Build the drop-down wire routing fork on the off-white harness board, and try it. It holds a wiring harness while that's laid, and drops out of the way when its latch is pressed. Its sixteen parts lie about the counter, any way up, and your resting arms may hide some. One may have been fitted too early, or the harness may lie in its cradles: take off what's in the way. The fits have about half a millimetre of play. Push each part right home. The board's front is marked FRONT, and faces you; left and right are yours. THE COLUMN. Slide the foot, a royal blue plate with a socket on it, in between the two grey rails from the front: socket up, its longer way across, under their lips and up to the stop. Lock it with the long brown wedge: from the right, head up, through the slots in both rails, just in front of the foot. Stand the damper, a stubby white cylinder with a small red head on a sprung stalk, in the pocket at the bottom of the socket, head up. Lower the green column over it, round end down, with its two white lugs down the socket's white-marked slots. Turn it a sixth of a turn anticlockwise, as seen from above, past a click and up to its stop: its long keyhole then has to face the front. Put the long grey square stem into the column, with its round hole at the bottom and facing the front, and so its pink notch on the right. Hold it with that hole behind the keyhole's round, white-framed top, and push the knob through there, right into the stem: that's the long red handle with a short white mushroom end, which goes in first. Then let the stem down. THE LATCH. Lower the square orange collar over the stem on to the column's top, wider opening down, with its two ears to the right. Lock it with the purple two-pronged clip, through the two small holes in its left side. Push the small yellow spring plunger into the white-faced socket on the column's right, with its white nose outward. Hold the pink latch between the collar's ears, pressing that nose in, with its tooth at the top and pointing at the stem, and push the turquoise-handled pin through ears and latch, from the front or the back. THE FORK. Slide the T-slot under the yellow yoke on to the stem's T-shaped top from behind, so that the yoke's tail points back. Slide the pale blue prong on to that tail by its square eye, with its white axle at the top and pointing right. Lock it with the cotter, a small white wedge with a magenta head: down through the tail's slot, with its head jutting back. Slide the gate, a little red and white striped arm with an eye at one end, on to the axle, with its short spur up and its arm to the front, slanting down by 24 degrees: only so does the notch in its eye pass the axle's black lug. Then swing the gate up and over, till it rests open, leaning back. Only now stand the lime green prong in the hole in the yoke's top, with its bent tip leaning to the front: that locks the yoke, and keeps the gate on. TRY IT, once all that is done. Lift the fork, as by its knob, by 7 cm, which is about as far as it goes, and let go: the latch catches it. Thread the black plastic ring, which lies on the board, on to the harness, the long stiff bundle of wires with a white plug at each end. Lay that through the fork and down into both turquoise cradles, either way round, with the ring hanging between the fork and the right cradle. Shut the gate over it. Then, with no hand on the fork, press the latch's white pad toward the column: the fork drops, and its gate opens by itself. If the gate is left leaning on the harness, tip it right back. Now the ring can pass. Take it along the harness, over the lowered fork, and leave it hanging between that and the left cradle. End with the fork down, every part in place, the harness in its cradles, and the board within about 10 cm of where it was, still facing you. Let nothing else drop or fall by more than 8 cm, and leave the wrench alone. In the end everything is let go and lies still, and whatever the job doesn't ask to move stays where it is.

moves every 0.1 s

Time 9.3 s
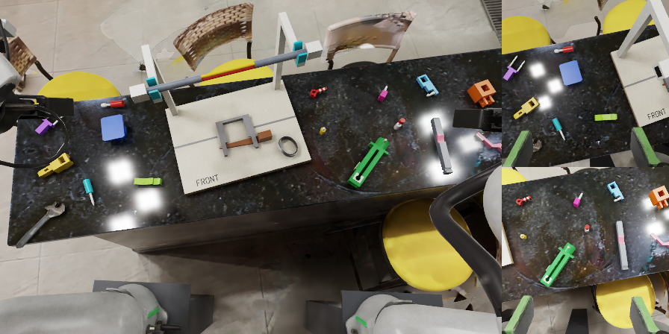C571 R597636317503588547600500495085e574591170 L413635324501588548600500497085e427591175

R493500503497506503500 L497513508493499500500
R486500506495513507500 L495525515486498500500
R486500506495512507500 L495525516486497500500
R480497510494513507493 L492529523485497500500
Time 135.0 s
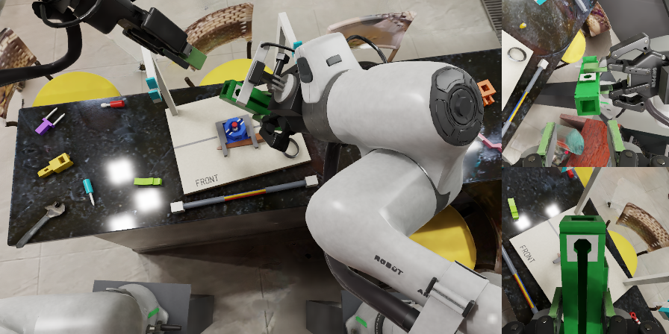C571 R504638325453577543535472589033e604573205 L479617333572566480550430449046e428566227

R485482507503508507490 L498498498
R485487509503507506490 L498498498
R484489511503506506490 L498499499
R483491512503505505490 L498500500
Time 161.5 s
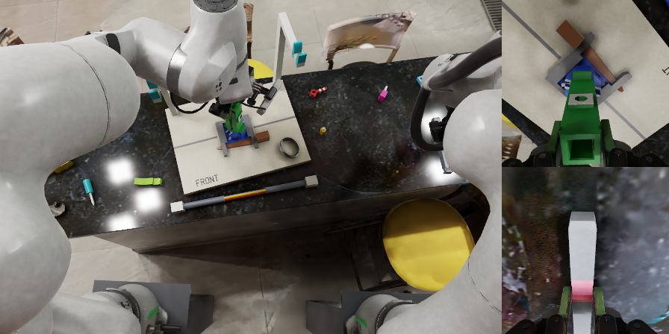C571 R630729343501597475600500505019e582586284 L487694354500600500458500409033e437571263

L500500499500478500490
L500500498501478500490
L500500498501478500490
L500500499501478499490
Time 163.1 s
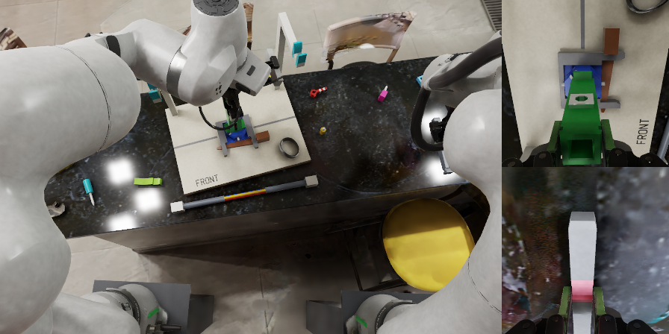C571 R630729342501597474600500505019e582586284 L487694353500600500530500405033e438570262

L501500499500496499490
R498485498 L501500499500496499514
R496471497 L501500499500496499512
R496468497 L500500499500497499512
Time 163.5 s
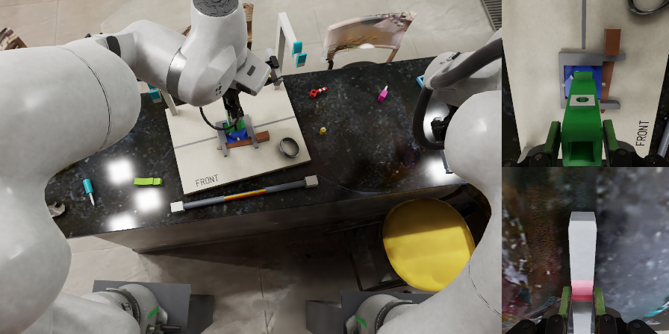C571 R631725342501596474600500506019e581585282 L487695353500600501532501405042e438571262

R486465490497504503490 L500499499500498499506
R478466482493508506490 L501495500
R475470479492510506490 L501493500
R472475477490511506490 L501483499
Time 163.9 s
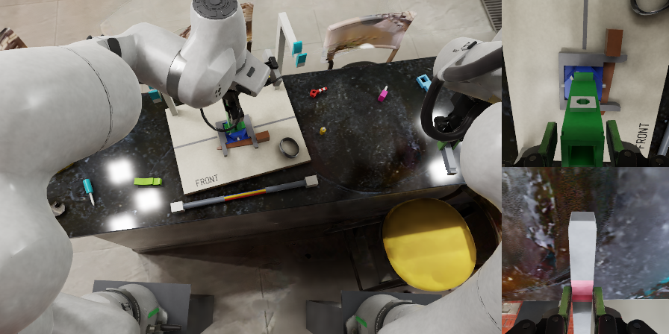C571 R625716337493594467600507501019e582580276 L487696353500600501534501406045e438571262

R469480475489513507490 L501472499
R469485476489512506490 L500467498
R465486480488513506490 L495461497
R460486483488515507490 L491458497
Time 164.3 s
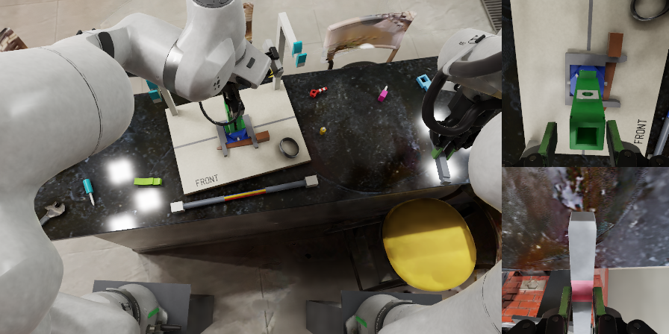C571 R616710328483588456599513489019e582578273 L487688355501600503535502406045e437569259

R461487488489514506490 L489461498
R461486494489514505490 L482460500497502501500
R461484498489513505490 L476459502497502501500
R460483501489514505490 L471457504497503501500
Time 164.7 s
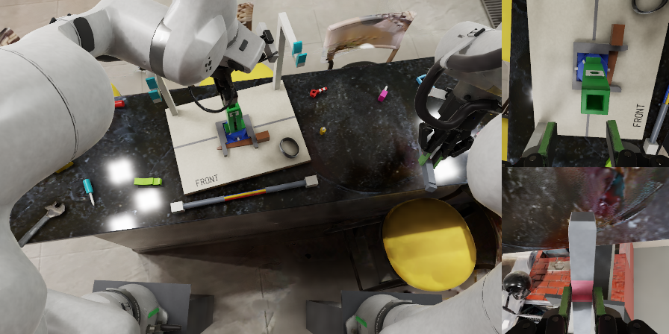C571 R605706322472581448595518476019e581578273 L483677356500600503536503407045e435568254

R468487505492511504490 L476465503497503500500
R467487508492511504490 L475466503497503501500
R464486509491512504490 L473466503497504502500
R460484509489513505490 L470463505497504502500
